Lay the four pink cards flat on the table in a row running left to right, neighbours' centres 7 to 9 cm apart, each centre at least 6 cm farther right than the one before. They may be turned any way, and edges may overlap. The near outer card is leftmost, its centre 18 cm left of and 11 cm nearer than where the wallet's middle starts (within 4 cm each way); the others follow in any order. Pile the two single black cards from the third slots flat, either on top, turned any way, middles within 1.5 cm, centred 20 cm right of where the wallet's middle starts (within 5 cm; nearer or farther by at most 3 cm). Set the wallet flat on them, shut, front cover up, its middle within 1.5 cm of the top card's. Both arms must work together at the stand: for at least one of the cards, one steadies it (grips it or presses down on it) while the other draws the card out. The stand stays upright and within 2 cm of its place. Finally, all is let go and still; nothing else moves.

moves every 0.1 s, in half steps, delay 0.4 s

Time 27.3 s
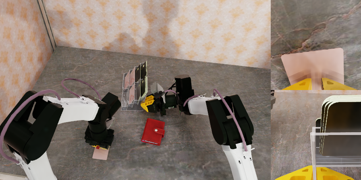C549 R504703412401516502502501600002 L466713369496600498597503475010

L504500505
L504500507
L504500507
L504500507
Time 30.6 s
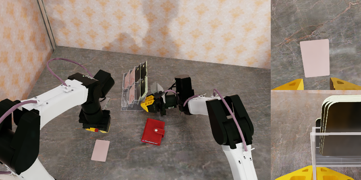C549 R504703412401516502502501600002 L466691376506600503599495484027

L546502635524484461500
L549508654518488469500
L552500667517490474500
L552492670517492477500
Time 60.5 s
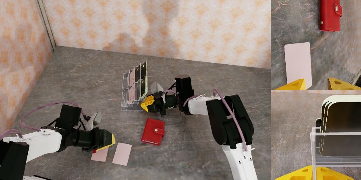C549 R504703412401516502502501600002 L480694368578559518562423483027

L495498626498470549500
L493494636501472544500
L493500636500476534500
L495502634498482528500
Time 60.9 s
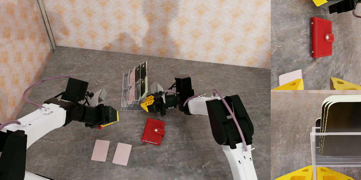C549 R504703412401516502502501600002 L482686385566571523575435485027

L498504632496486522500
L499502633496488520500
L499502630497490518500
L494504630497490518500
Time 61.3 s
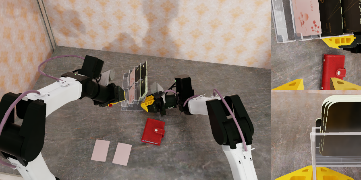C549 R504703412401516502502501600002 L486685407553579530584447491027

L493510626496490520500
L494518622496490520500
L500540582493492519500
L503558543490494519500
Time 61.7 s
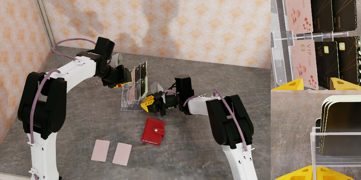C549 R504703412401516502502501600002 L491684430550580533586450493027

L498564507488494516500
L497552500491494514500
L499534498495496512500
L497528500498496510500
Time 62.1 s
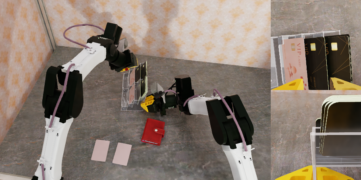C549 R504703412401516502502501600002 L495687448547581535588452494027

L491528502498494510500
L488530505498494510500
L487526506498494510500
L488524508499494508500
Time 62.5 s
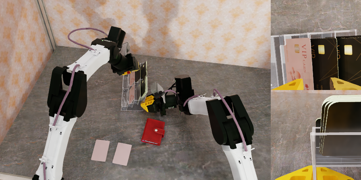C549 R504703412401516502502501600002 L497691447545583533589454495027

L488524508499494508500
L490524506499494508500
L491522505498496507500
L493516504497496505500
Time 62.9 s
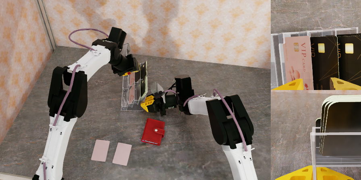C549 R504703412401516502502501600002 L497691447545583533589454495027

L496508501
hold
L500488500
L502488499
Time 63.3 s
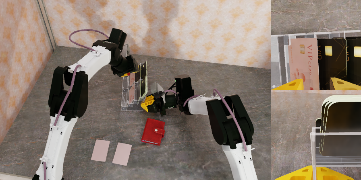C549 R504703412401516502502501600002 L496695448541585533590457497027

L502488499
L502488499
L502488499
L502488499
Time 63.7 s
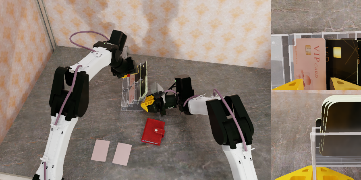C549 R504703412401516502502501600002 L495696448540586533591458498027

L502490499
L500494497
L500496497
hold
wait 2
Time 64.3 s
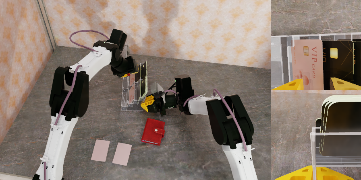C549 R504703412401516502502501600002 L496695448540585533591458498027

hold
L504504502
L505510503
L505514503
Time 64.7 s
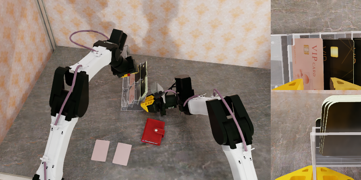C549 R504703412401516502502501600002 L496695448540586533591458498027

L505520503
L504526505
L502530506
L501532507
L500534506
L501534504
L500532506
L500530506
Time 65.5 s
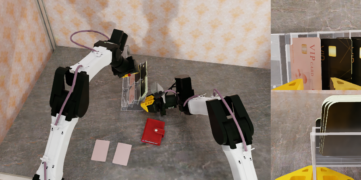C549 R504703412401516502502501600002 L496695448540585533591458498027

L500528506
L500528506
L501526504
L501520504
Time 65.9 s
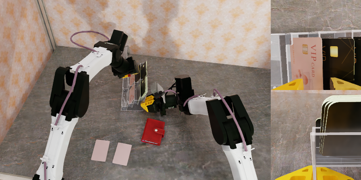C549 R504703412401516502502501600002 L496696448540586533591458498027

L500516503
L499510498
L499504498
hold
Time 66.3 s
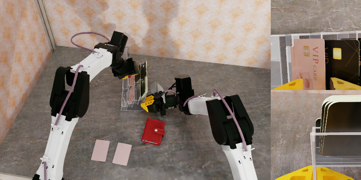C549 R504703412401516502502501600002 L496698448541585533591458498027

hold
hold
L492500499
L485498498
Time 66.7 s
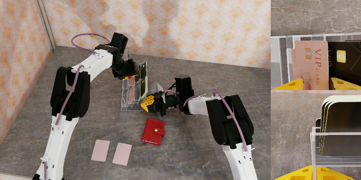C549 R504703412401516502502502600002 L496699448541585533591458498027

L487498498
L485494498
L483482502
L479482503
L476480503504502505495
L473480502505500512495
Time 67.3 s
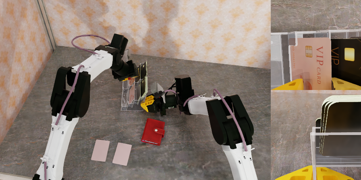C549 R504703412401516502502502600002 L496700448540586532591458498027

L470480502507498523492
L469480501508498530492
L469480501507496539492
L466482500508494543492
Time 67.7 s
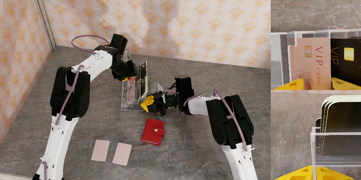C549 R504703412401516502502502600002 L496700448542585532590457497024

L470488499503496534495
L478494496501498526500
L486498493499502517500
L488496492498502513500
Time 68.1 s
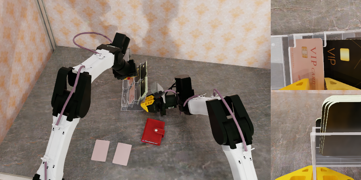C549 R504703412401516502502502600002 L494698449532588536594467498012

L488492495501502510500
L492490497499502508500
L493488498501502507500
L497488500
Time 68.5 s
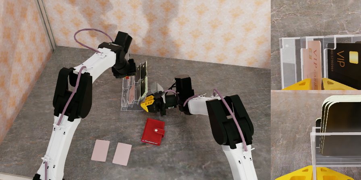C549 R504703412401516502502502600002 L493699449525590537596473499011

L499496498
hold
hold
hold
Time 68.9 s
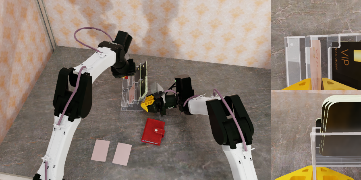C549 R504703412401516502502501600002 L492697449522590537597477498011

hold
hold
hold
hold
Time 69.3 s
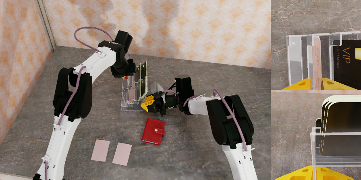C549 R504703412401516502502501600002 L491698448521591536597478498011

L501498502502500499495
L501498502502500499495
L501498502502500499495
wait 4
L500494500
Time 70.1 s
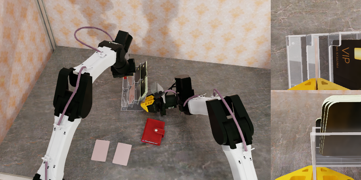C549 R504703412401516502502501600002 L492698448521591536597478498000

L498490501
L494478500
L493466498
L490450498
L486434499
L485432498
L484440490
L484462490
L482480489
L484488490
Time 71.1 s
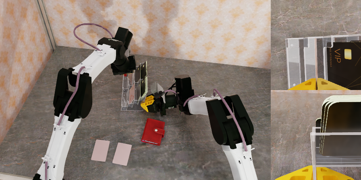C549 R504703412401516502502501600002 L492691449522590538597477497000

L483488493
L485486495
L486486496
L487486498
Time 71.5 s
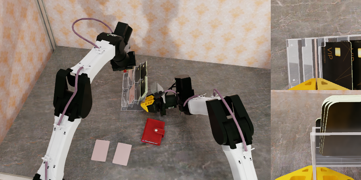C549 R504703412401516502502501600002 L492688448522590538597477497000

L490486501
L493488501
L497490500
L502494499
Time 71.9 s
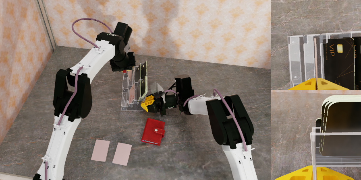C549 R504703412401516502502501600002 L491688448521591536598478497000

L503494497
L503494497
L503494497
L503494497
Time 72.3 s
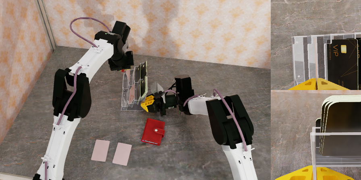C549 R504703412401516502502501600002 L490687448521591536598478498000

L503494497
L502494499
L502494499
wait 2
L502502499
L502504499
L502504499
L502504499
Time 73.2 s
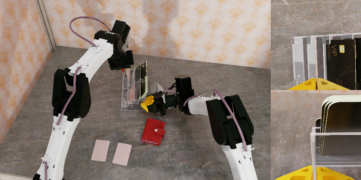C549 R504703412401516502502501600002 L490686448521590537598478497001

L502504499
hold
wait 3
L494488487
L484476472
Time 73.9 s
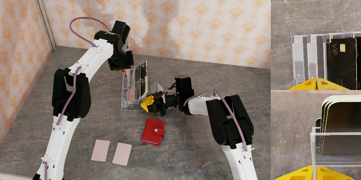C549 R504703412401516502502501600002 L490687448521591536598478498001

L475458437502502493500
L472440419505504488500
L479448396507506478500
L489458393509506471500
L501482388507508465500
L509496389504508462500
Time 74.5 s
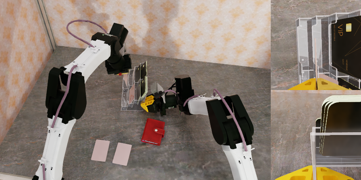C549 R504703412401516502502501600002 L485684435521593530598478498001

L519500391504508459500
L526498387503508458500
L543496388503510455500
L559498388500510455500
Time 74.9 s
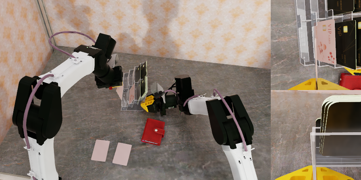C549 R504703412401516502502501600002 L482680411534589529594466494001

L579504389500512455500
L587510390498510454500
L590512393498508454500
L589510399495506454500
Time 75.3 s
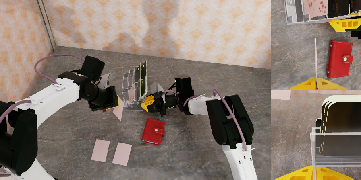C549 R504703412401516502502501600002 L483683389551582526586450490001

L582530418497502457500
L575552437497500460500
L554564474499496469500
L540560510503492476500
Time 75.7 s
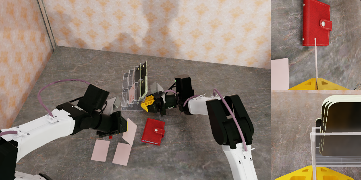C549 R504703412401516502502501600002 L494689366566573518575436485001

L535536534510490481500
L529522536511492482500
L523508533511492485500
L519510528509492489500
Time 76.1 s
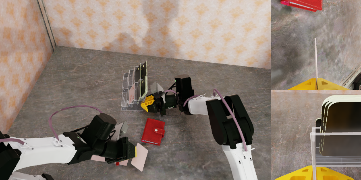C549 R504703412401516502502501600002 L500703353574566511567427487001

L516508521506494492500
L509510519505494496500
L506508516503494497500
L505508515502494499500
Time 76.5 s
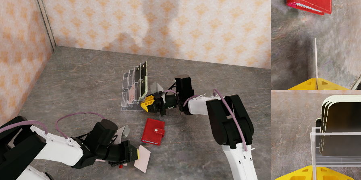C549 R504703412401516502502501600002 L502706355577562514564424485001

L503510513
L502512511500494500500
L502512511
L501510510
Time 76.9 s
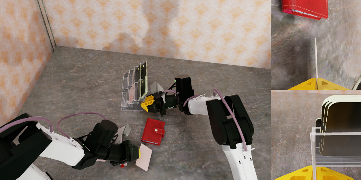C549 R504703412401516502502501600002 L503706356579560516562423484001

L502504509
L502500506
hold
hold
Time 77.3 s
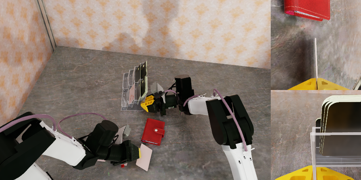C549 R504703412401516502502501600002 L504708357578560516562423485001

hold
hold
hold
L499502498498500501509
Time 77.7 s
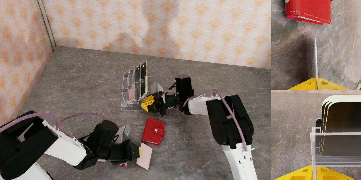C549 R504703412401516502502501600002 L504707358578560518562423485001

L497500500500500500509
L490500501500500500509
L483498502
L471494504500502500505
L466486506
L469456498500506500508
